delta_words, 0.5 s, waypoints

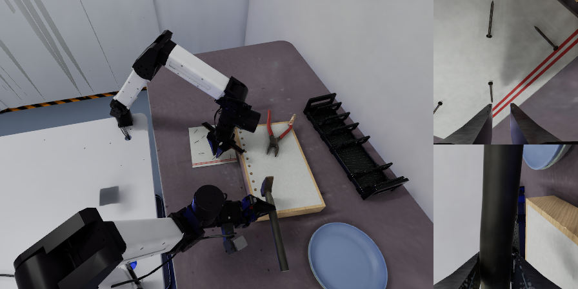R 135 583 205, 97 20 16, -21 98 4, 21. L -1 687 434, -24 94 -25, 71 -1 -70, 12. Camera 719, 0 82 57, 100 0 0

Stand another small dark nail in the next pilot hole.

R right 0 tipaway 0 close 21 L left 3 down 1 away 3 tipaway 1 tipleft 1 close 1
